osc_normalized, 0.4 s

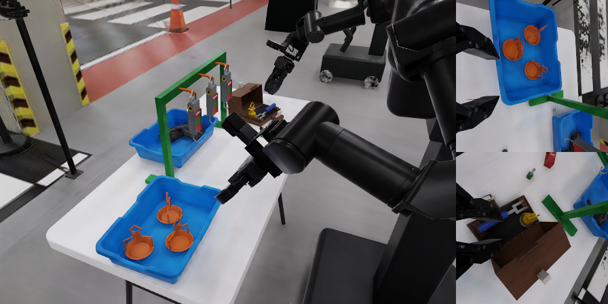R 482 -422 116, 35 37 -86, 69 -72 -3, 33. L 370 352 162, 60 -6 -80, -9 -100 1, 66. Camera 114 933 721, 32 -76 -57, -92 -39 0

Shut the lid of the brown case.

[0.079, 0.001, 0.088, -0.024, 0.024, -0.453, 0.35, 0.000, 0.000, 0.000, 0.000, 0.000, 0.000, -0.27]
